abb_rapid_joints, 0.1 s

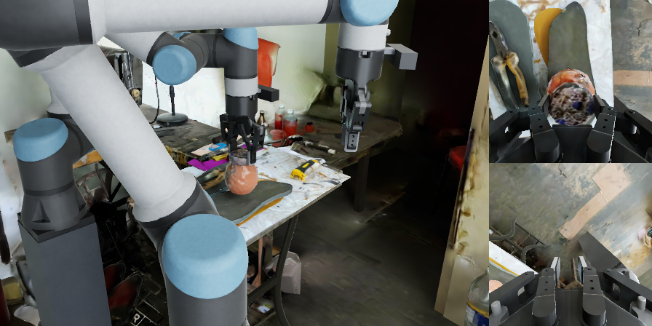R joints -204 -116 117 -88 -90 19, 322 -304 304, -4 1 -100, -68 -73 1, 26. L joints -234 -89 120 -121 -90 -54, 369 31 154, 1 0 -100, 0 -100 0, 56. Camera -329 -755 596, 61 68 -40, 74 -67 0
T_ROB_R: MoveAbsJ [-204.2,-116.4,116.7,-88.1,-90.3,18.7], vmax, fine, tool0;
T_ROB_R: g_MoveTo 25.9;
T_ROB_L: MoveAbsJ [-233.7,-89.4,120.3,-120.9,-89.8,-53.8], vmax, fine, tool0;
T_ROB_L: g_MoveTo 55.9;

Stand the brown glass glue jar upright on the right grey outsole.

T_ROB_R: g_MoveTo 26.3;
T_ROB_L: MoveAbsJ [-233.5,-88.1,121.7,-123.5,-89.8,-53.7], vmax, fine, tool0;
T_ROB_L: g_MoveTo 16.2;
